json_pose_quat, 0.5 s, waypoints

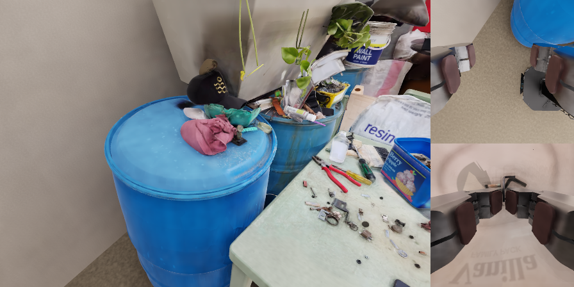R 137 -769 21, 0 0 -100, -98 18 0, 18. L 267 511 272, 30 -2 -96, 0 -100 2, 102. Base. Camera 56 -1 578, 83 0 -56, 0 -100 0
{"right": {"position": [0.137, -0.769, 0.021], "rotation": [0.002, 0.642, -0.767, 0.000], "gripper": 0.018}, "left": {"position": [0.267, 0.511, 0.272], "rotation": [0.008, 0.989, 0.003, 0.150], "gripper": 0.102}, "base": [0.000, 0.000, 0.000]}

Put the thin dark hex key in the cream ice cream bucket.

{"right": {"position": [0.139, -0.772, 0.022], "rotation": [-0.003, 0.642, -0.767, 0.004], "gripper": 0.032}}
